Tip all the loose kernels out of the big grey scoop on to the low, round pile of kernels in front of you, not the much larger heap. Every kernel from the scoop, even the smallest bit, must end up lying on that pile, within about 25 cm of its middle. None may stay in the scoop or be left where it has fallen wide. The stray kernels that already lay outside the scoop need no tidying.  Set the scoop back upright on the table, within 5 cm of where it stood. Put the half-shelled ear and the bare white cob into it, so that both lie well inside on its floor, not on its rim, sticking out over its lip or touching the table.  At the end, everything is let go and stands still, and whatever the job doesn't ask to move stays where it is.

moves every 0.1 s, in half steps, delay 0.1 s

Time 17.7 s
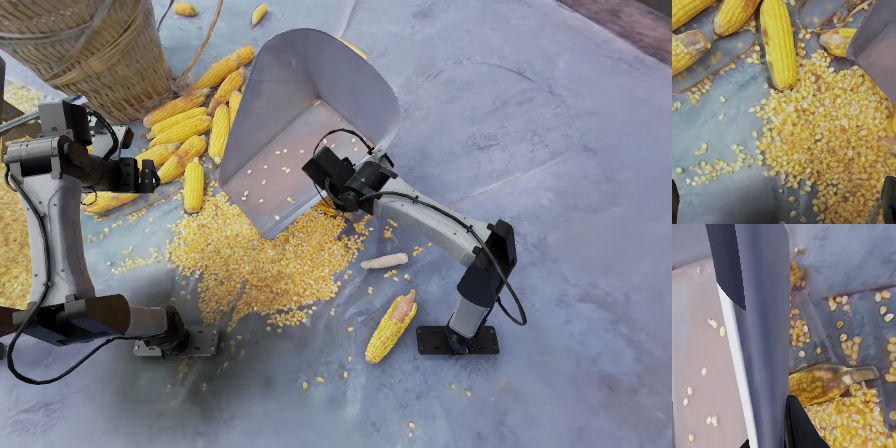C562 R509680377509565575563555445004 L398662363505587548600495498098

hold
R500504500
R500504500
R496504496502500498497
R492502494504500496497
R494502494506502494497
R490502490508502492497
R488506491506502492497
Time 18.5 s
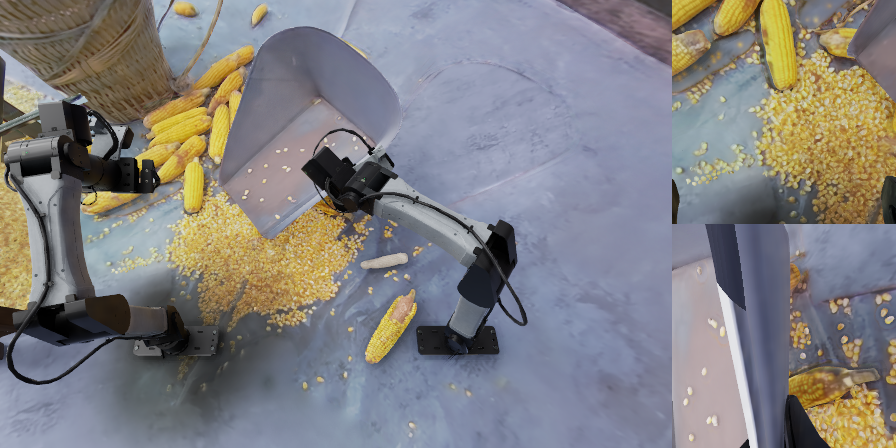C562 R509679377510563577564555446004 L398662363505587548600495498098

R488510491506502492497
R490510494504502494497
R492510496504502494497
R494510498504502494497
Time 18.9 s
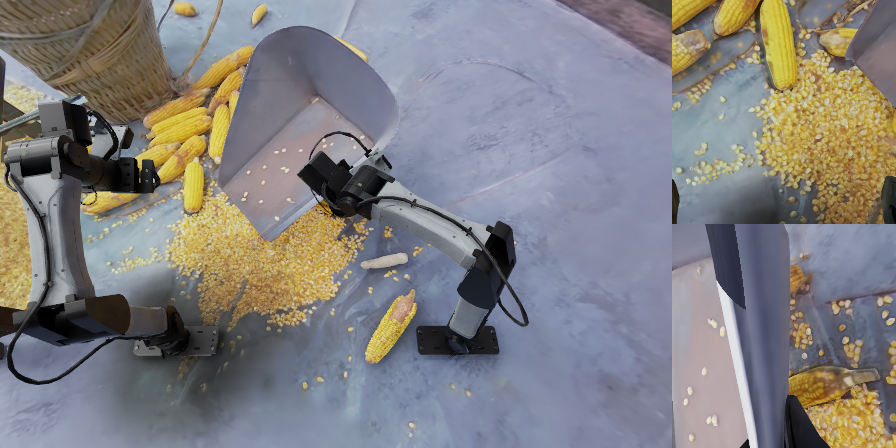C562 R508678375510562578565555448004 L398662363505587548600495498098

R494510498504504494497
R494510498504504494497
R492510498502502494497
R492510500502502494497
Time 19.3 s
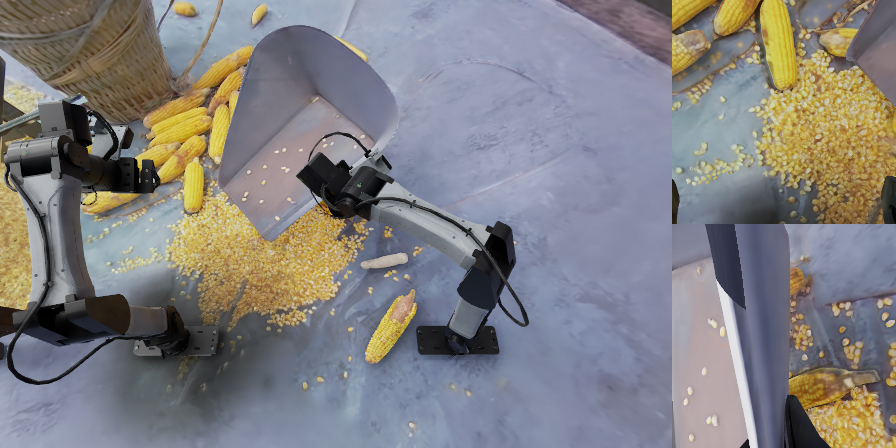C562 R508678375511561578566555448004 L398662363505587548600495498098

R490508500502502494497
R490506500504502494497
R488506501504502494497
R486504501504502496497
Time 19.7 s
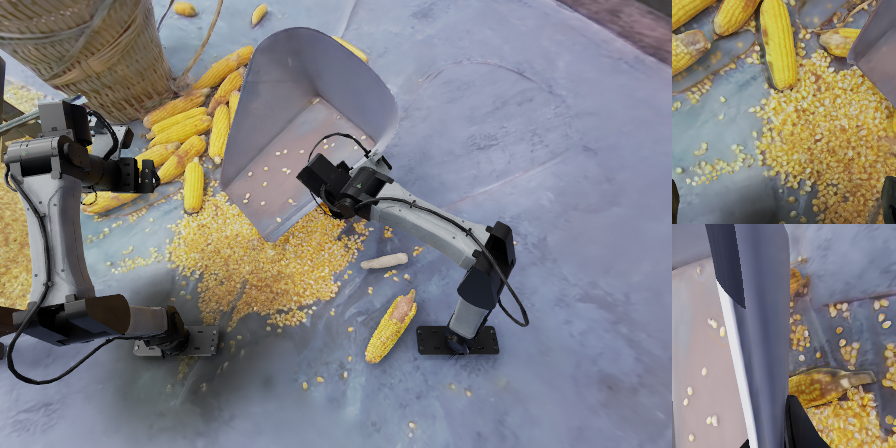C562 R508678374511561578567554448004 L398662363505587548600495498098

R486502501504504496497
R486502503504504496497
R486502503506504496497
R484502507506504498497
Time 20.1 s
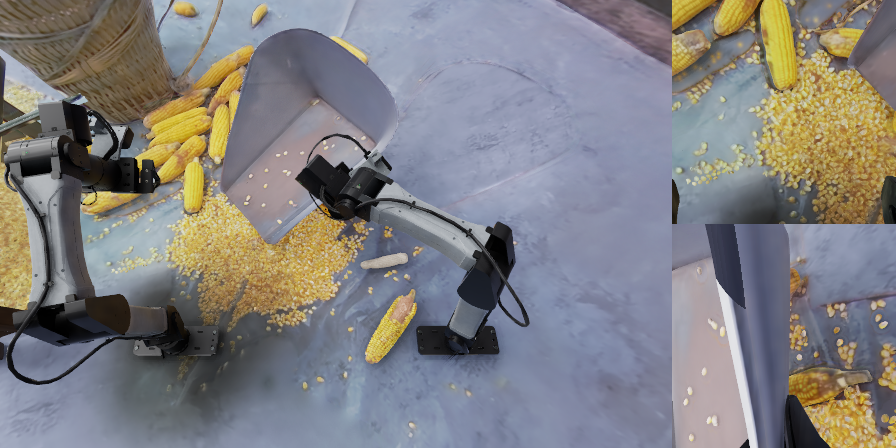C562 R508678374512562578567553448004 L398662363505587548600495498098

R484502507506504496497
R484502505506504496497
R484502505506504496497
R484504505506504496497
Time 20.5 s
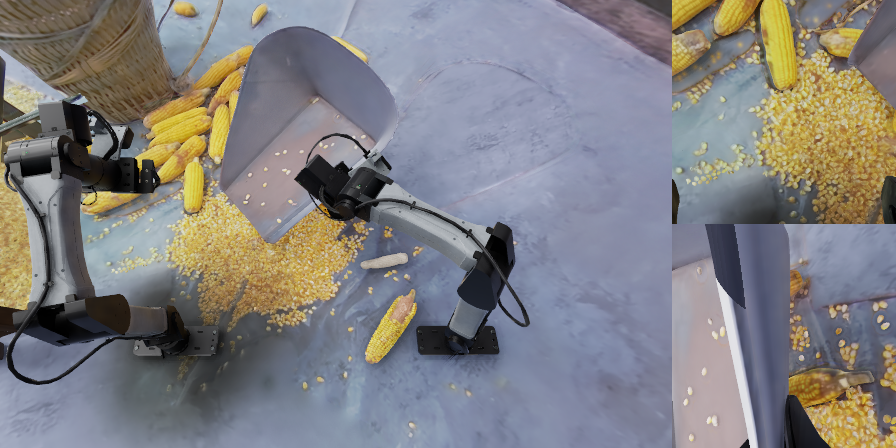C562 R508677373512561579567553449004 L398662363505587548600495498098

R484506505506504496497
R484508505506504494497
R484506505506504494497
R484506505506504494497
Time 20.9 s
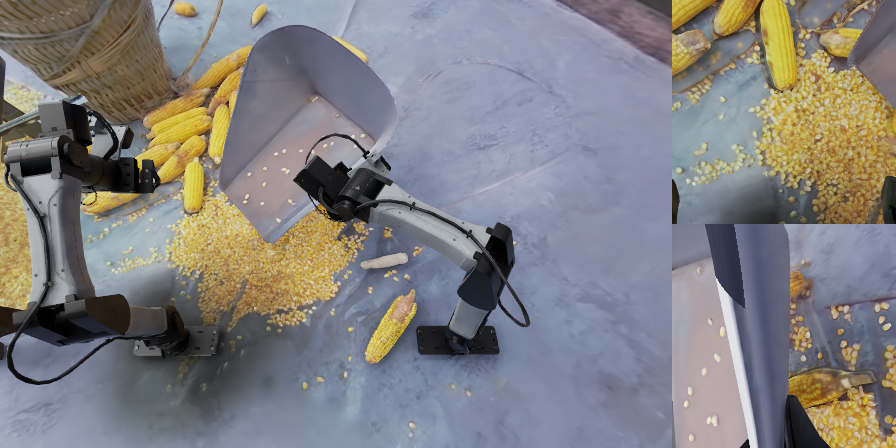C562 R508676373512560579568554450004 L398662363505587548600495498098

R484506507504504494497
R484508507506504494497
R482508507506504494497
R482512507506504494497
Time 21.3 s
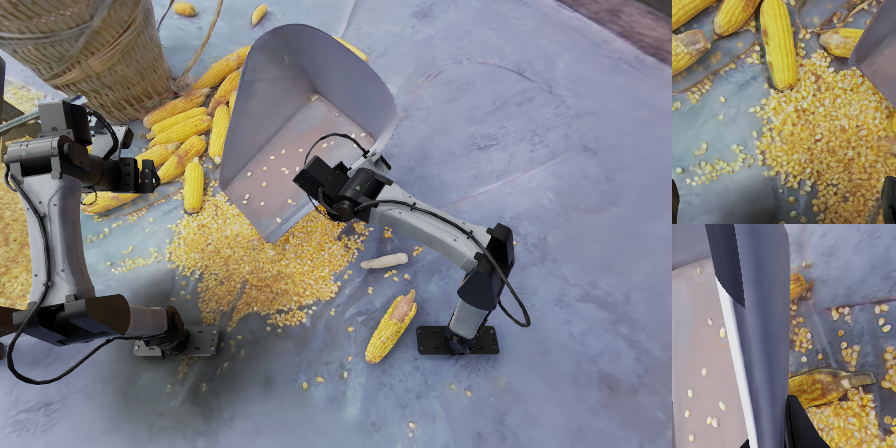C562 R508675373512559580568553450004 L398662363505587548600495498098

R480512507504504494497
R482512507504504494497
R480510507506504494497
R482512507506504494497
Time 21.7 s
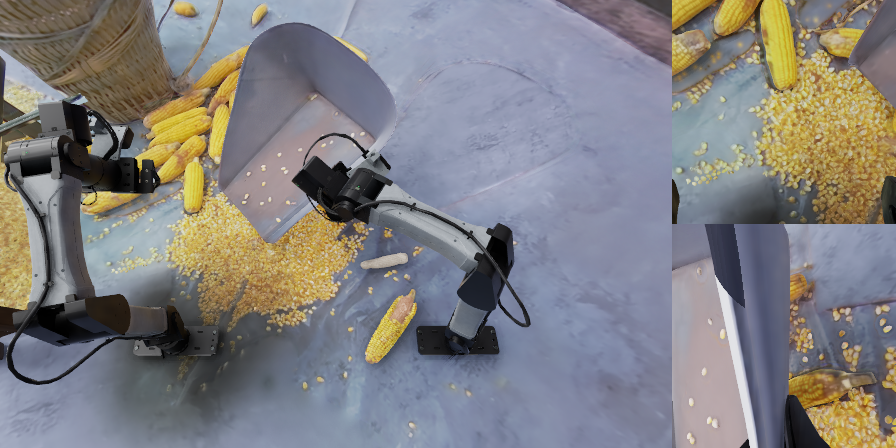C562 R507675372512559580568554450004 L398662363505587548600495498098

R482514507506506494497
R482512507504506494497
R482512507506506494497
R480512509506506492497
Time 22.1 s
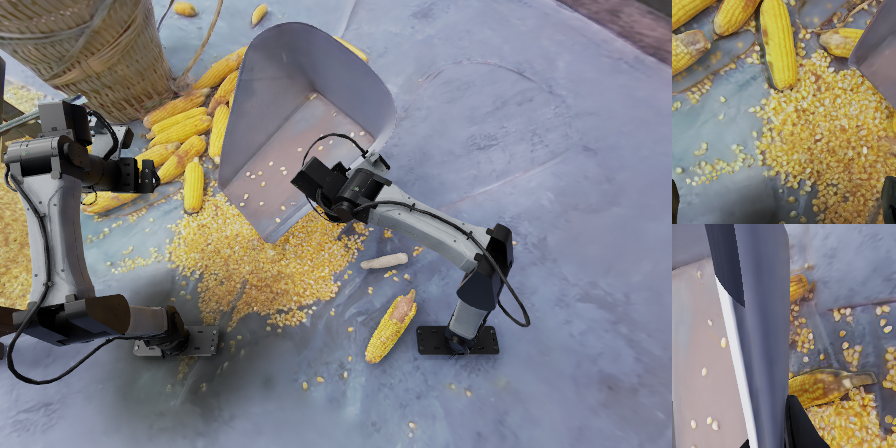C562 R507674372512559580568554451004 L398662363505587548600495498098

R480514509506504492497
R480514509506504492497
R482516507506504492497
R482514507506504492497
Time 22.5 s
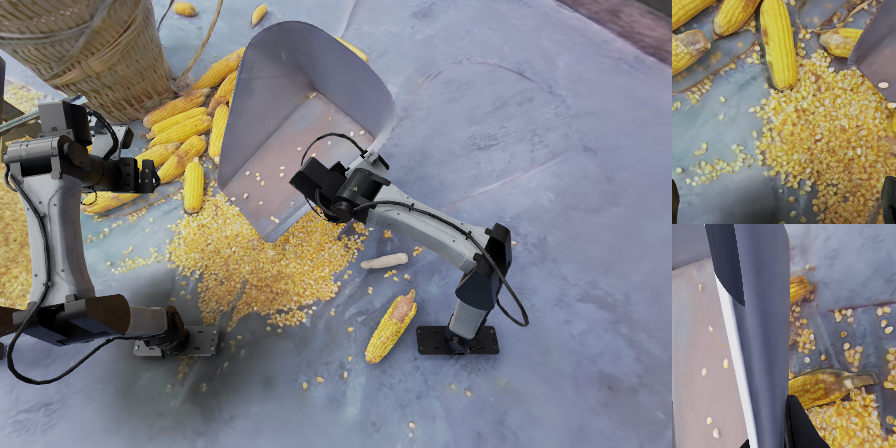C562 R507674372512558581569554451004 L398662363505587548600495498098

R482514507506504492497
R482514507506506492497
R482514507506506492497
R483512511506504492497
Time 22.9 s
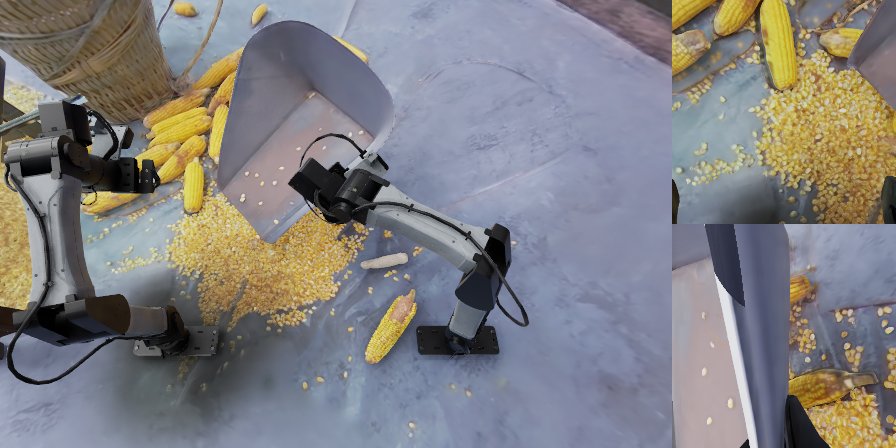C562 R506673371512558581569554451004 L398662363505587548600495498098

R481510513508502490497
R479506515507500488497
R477500517509498488497
R473496521511496485497
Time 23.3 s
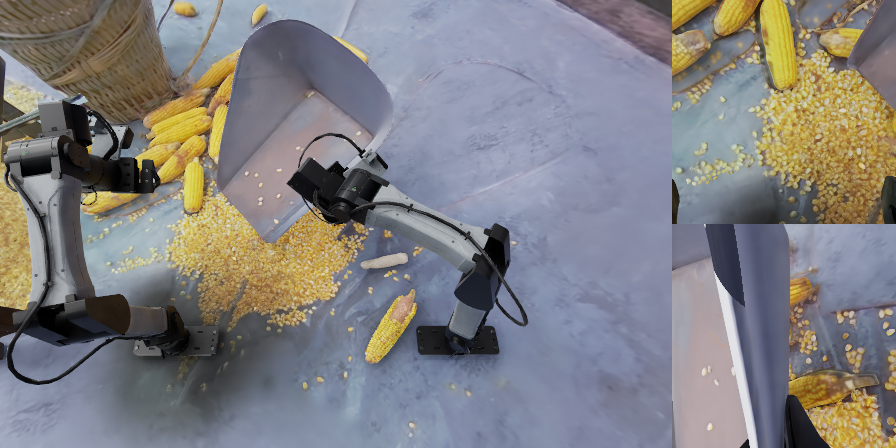C562 R506673372512557582570553453004 L398662363505587548600495498098

R471494521513494483497
R471494521513492481497
R471494521513492479497
R473498517511492481497
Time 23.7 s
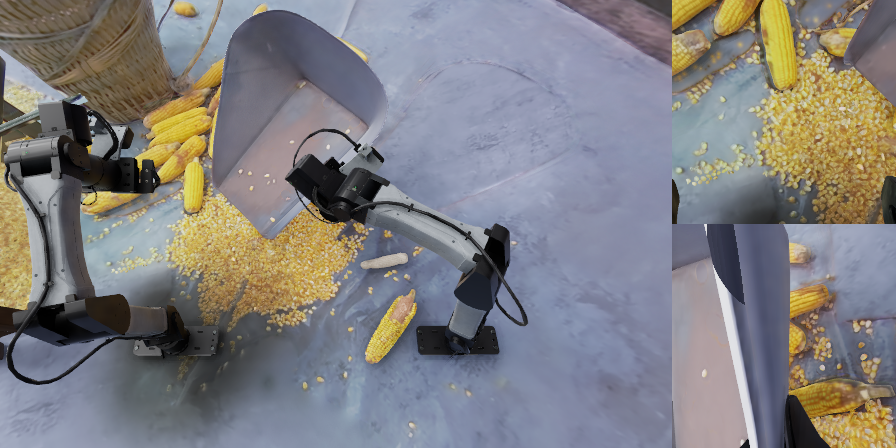C562 R503669374509551586574554460004 L398662363505587548600495498098

R473500515509492482497
R475504511505494486497
R478508509503496488497
R478512507502498490497
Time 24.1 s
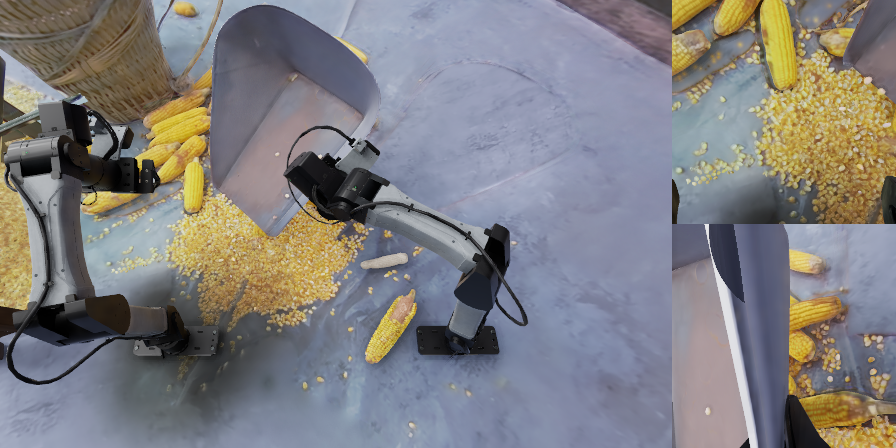C562 R503667376508548588579551465004 L398662363505587548600495498098

R478514507502500494497
R478512507
R478512507
R478512507
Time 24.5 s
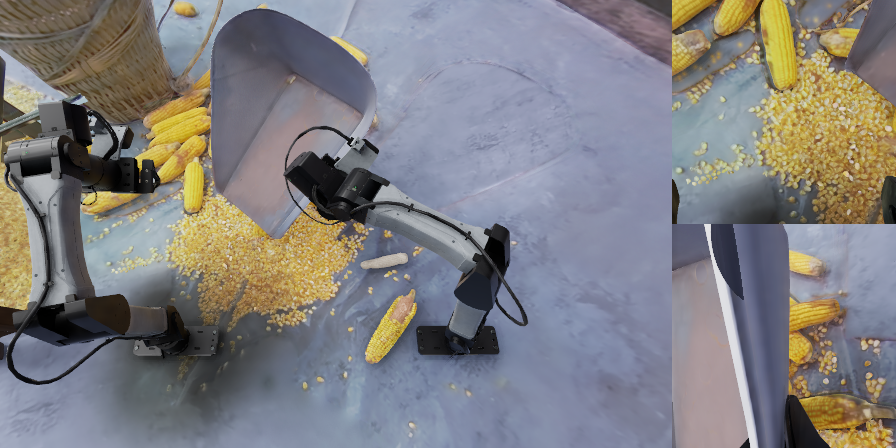C562 R502667376508547588580549466004 L398662363505587548600495498098

R480514505
R486514503
R492510500
R498504500
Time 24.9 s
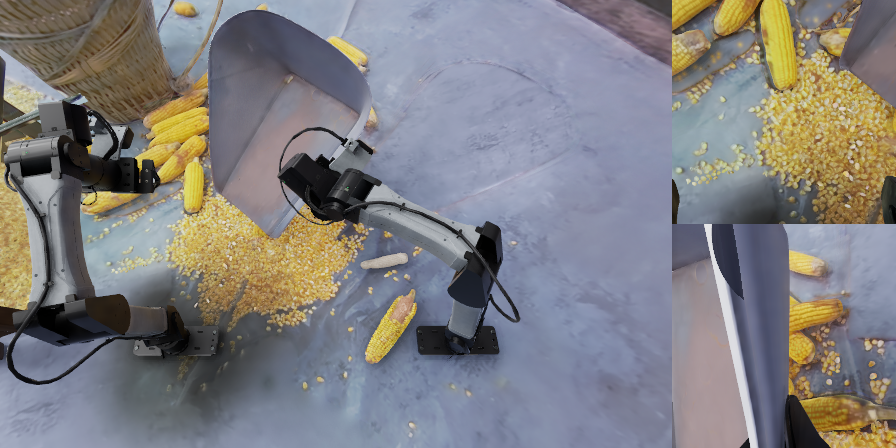C562 R500668377509547588581548466004 L398662363505587548600495498098

hold
hold
hold
hold
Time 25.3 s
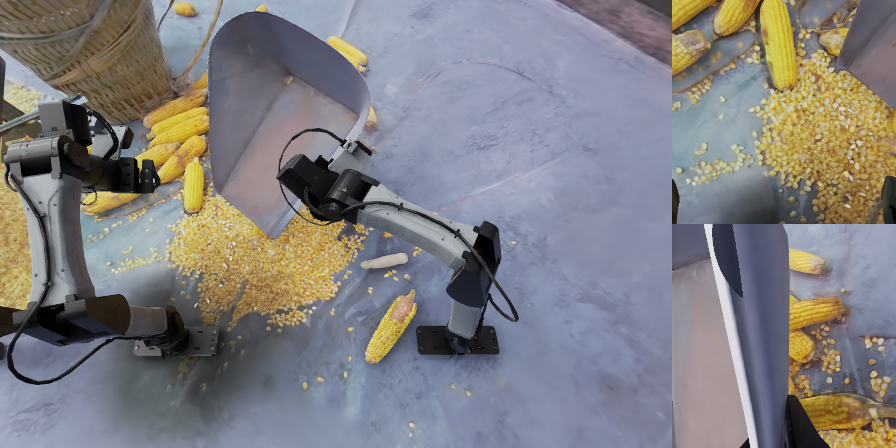C562 R500669377509547588580548466004 L398662363505587548600495498098

hold
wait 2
R516498501
R530500503498500502497
R556504503494500504497
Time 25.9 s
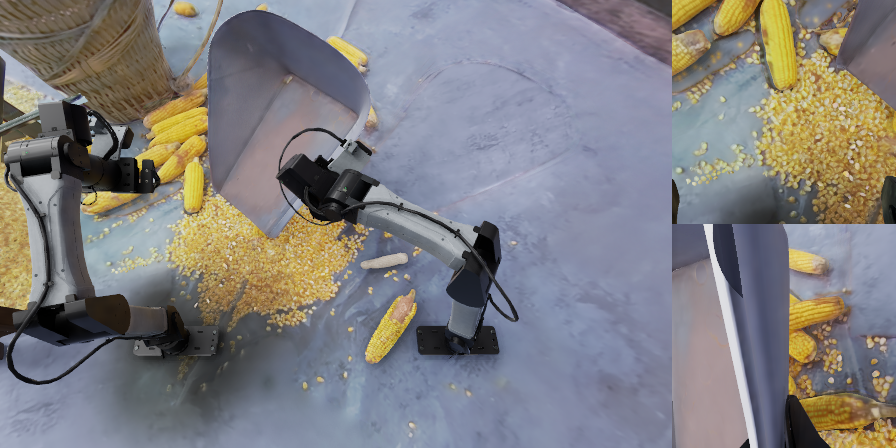C562 R499669377509546588580550466004 L398662363505587548600495498098

R584510498490500504497
R608512501486500503497
R612512505486502505497
R600512503486500507497
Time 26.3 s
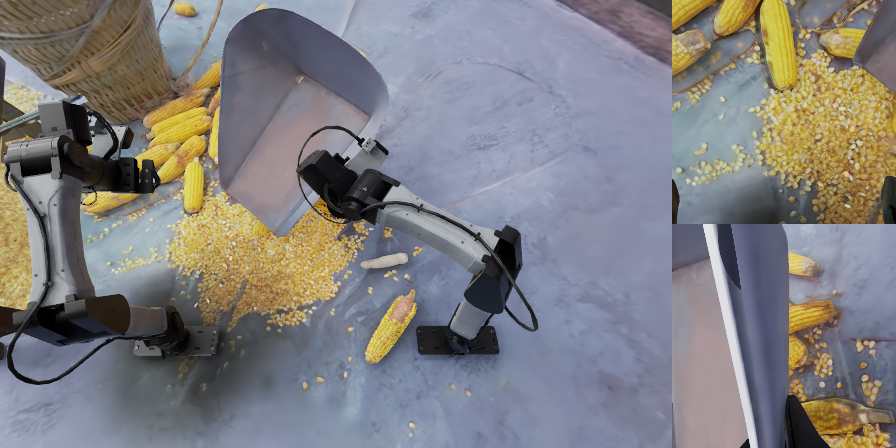C562 R509669378509549587577552463004 L398662363505587548600495498098

R592516498484498509497
R586522494482492509497
R582528492480490509497
R554530491480486507497
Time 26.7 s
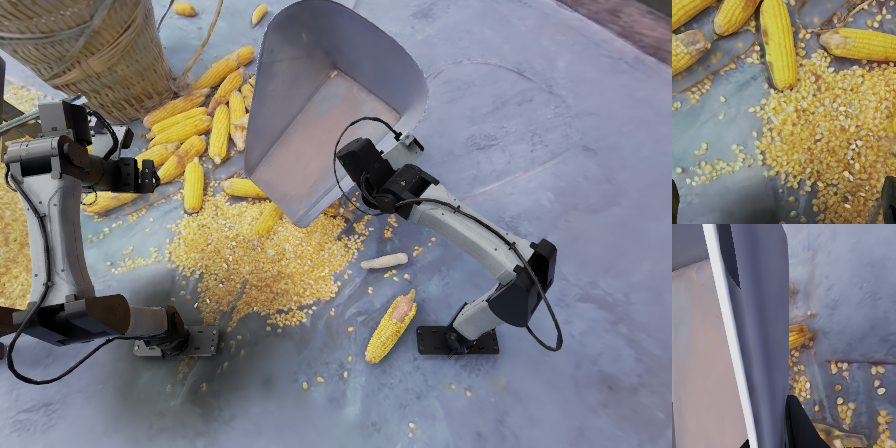C562 R526667380512551585572554457004 L398662363505587548600495498098

R552534491480486509497
R554540493481484511497
R564544491479482511497
R544538490480482509497
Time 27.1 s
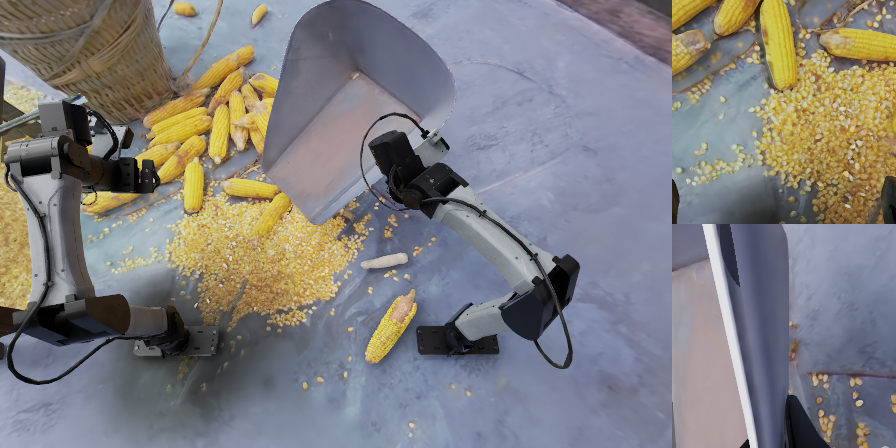C562 R539668381513555582568555452004 L398662363505587548600495498098

R542538492483480511497
R542540492481480515497
R548544492479476517497
R525542489481476515497
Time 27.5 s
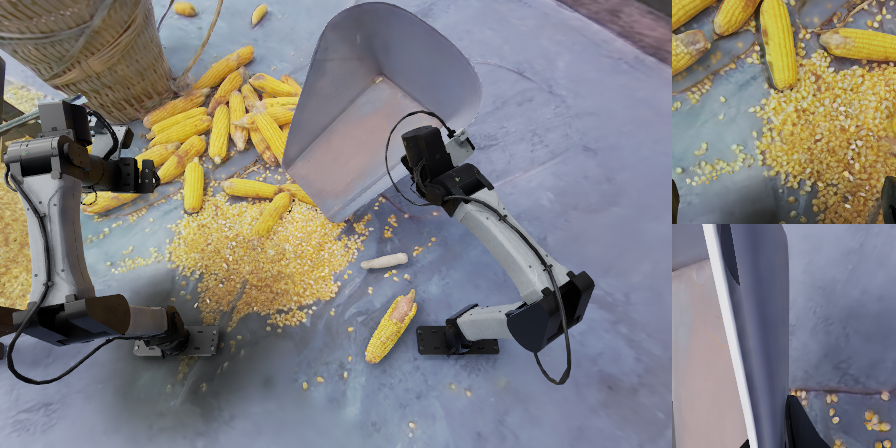C562 R553670383516559579565554447004 L398662363505587548600495498098

R524546491483474517497
R526548493483472519497
R528550495483468523497
R508544492485466521497
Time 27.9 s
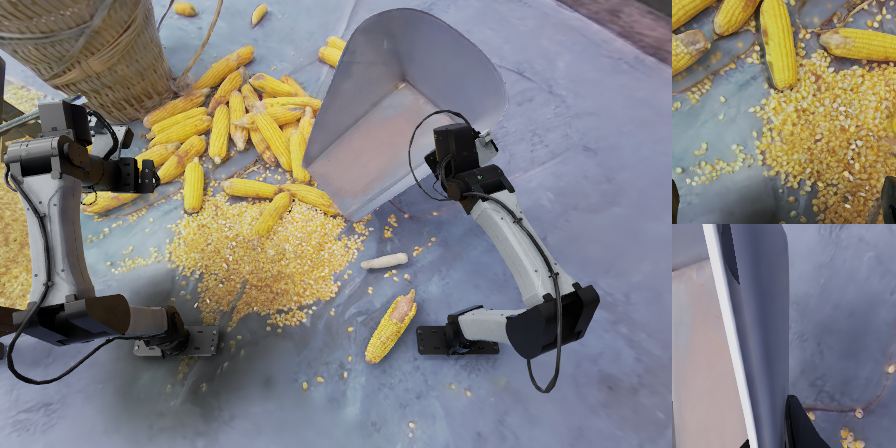C562 R566673383519563576561553441004 L398662363505587548600495498098

R506544494487466523497
R506546498487464525497
R512548501487462527497
R492542498489462527497
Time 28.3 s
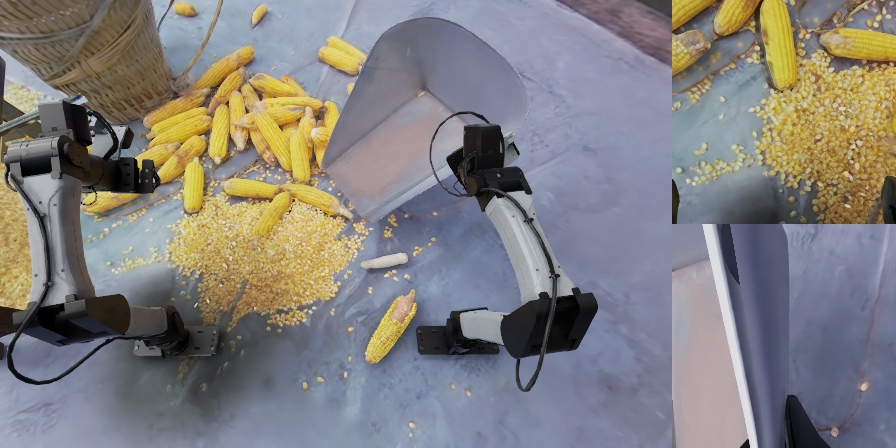C562 R579677384520566572558551436004 L398662363505587548600495498098

R492546502491462526497
R494554506491460530497
R500562510490458533497
R481560511490458533497
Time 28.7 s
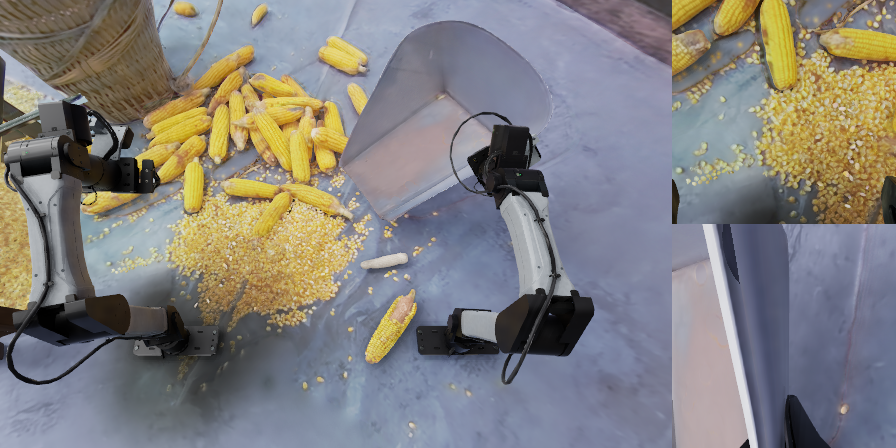C562 R592678384523567570554551433004 L398662363505587548600495498098

R479566515488456533497
R483570519488454537497
R491570522490452539497
R473554523496454536497
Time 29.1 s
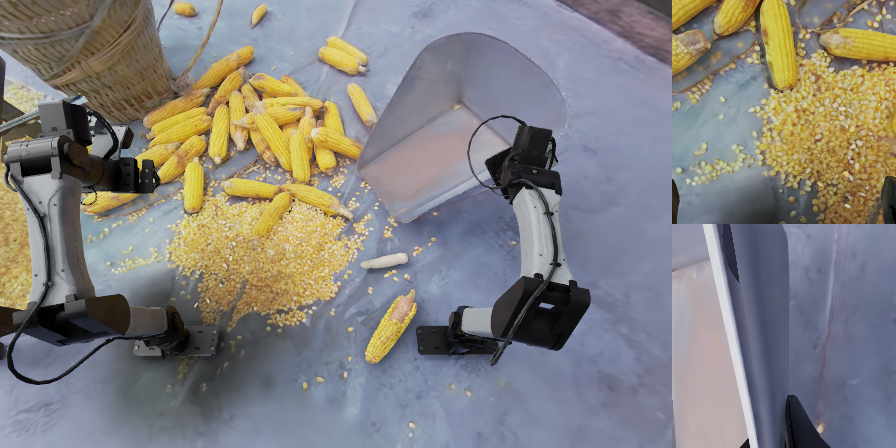C562 R603684384524572565551547428004 L398662363505587548600495498098

R473544529502454536497
R476536539506454540497
R482540547508452542497
R464530542508454542497
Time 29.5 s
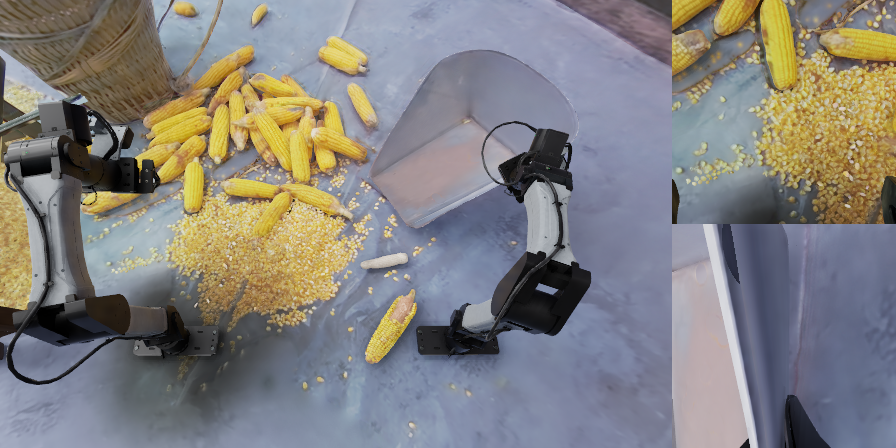C562 R614692384524577559548543424004 L398662363505587548600495498098

R456534550512452539497
R451534564516452539497
R449536573516450539497
R445544573516452539497
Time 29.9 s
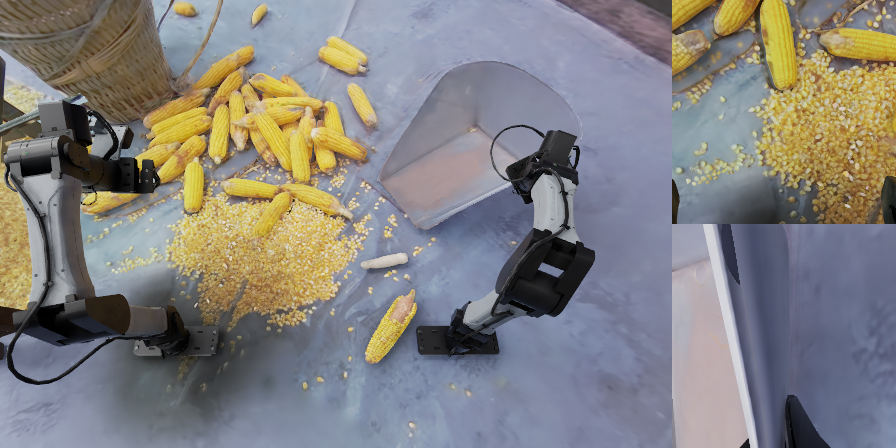C562 R621699388524580556547541422004 L398662363505587548600495498098

R441548567514454539497
R441548561512454535497
R438538545510456534497
R438540533510456532497
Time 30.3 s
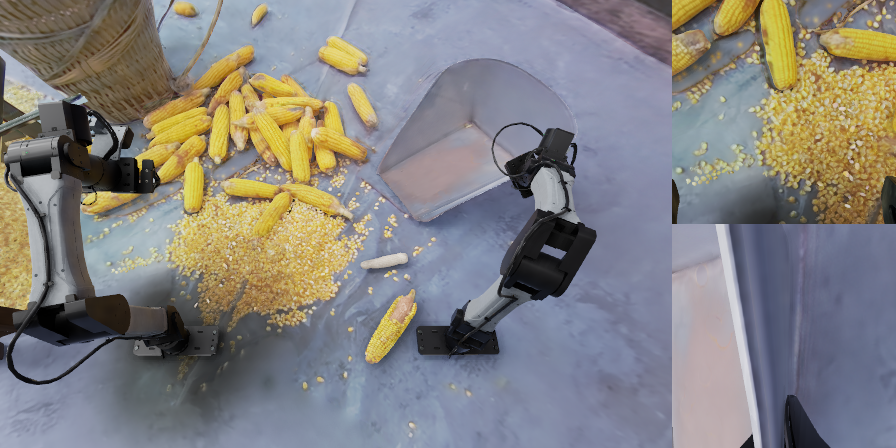C562 R623705396520579558546544423003 L398662363505587548600495498098

R437542527509458530497
R437546525507456530497
R435550519505458530497
R433550513503458530497
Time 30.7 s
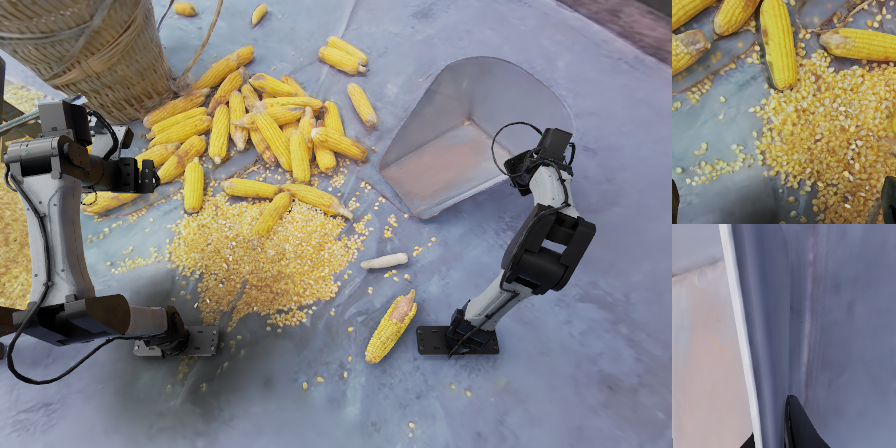C562 R624707399519578560546546424003 L398662363505587548600495498098

R432552509503458530497
R430554505501458530497
R430560503501458530497
R428566499499458530497
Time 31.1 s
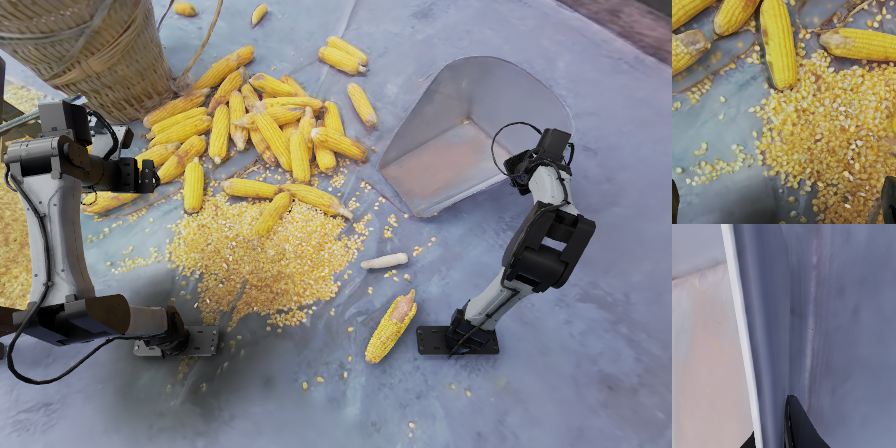C562 R625708400519577561546547425003 L398662363505587548600495498098

R428566497499458530497
R426564494497456530497
R426562492497456530497
R426562492497456530497
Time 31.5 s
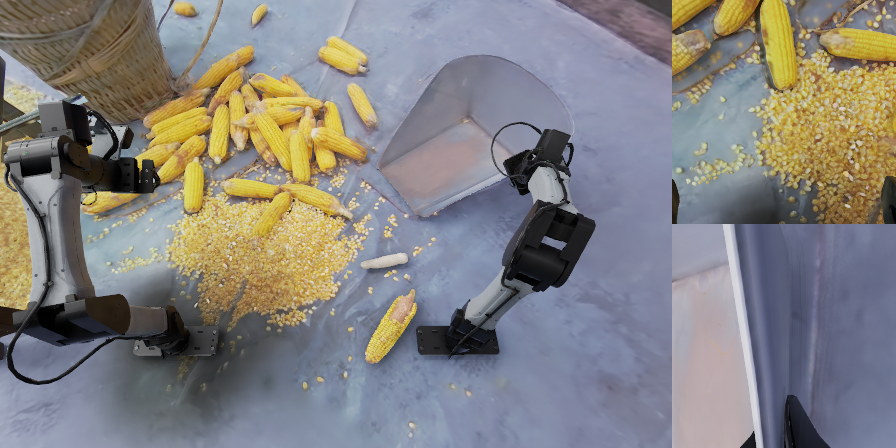C562 R625708401520576562547548426003 L398662363505587548600495498098

R426562492497456530497
R426562492495456530497
R426554494497458528497
R426540500499456524497
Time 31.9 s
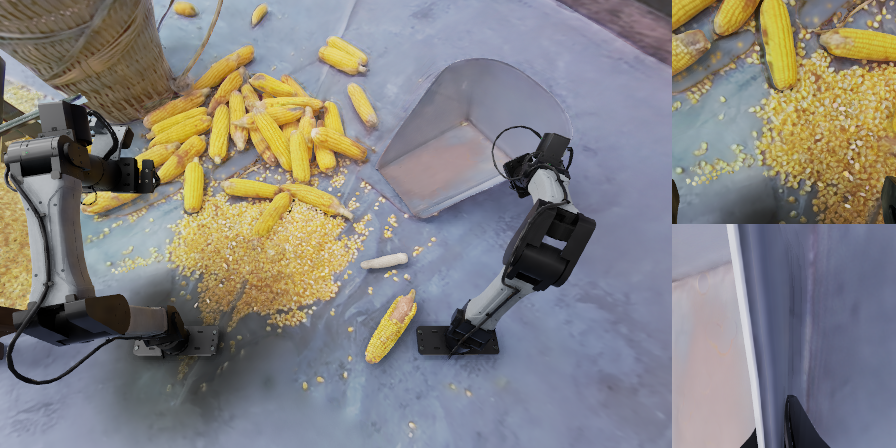C562 R626713399517578560544548425003 L398662363505587548600495498098

R430522505503458522498
R430518507503460522498
R432516507503464522498
R438512507503470522498
